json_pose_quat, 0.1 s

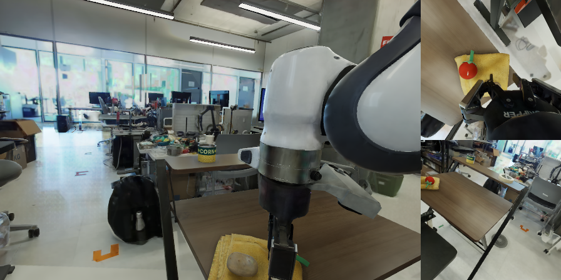R 480 277 64, -1 0 -100, -78 62 1, 58. Camera 252 505 335, 90 -39 -18, -38 -92 6
{"arm": {"position": [0.480, 0.277, 0.064], "rotation": [0.005, 0.435, -0.901, -0.001], "gripper": 0.058}}

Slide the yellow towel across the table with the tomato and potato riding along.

{"arm": {"position": [0.478, 0.275, 0.067], "rotation": [0.002, 0.434, -0.901, 0.000]}}
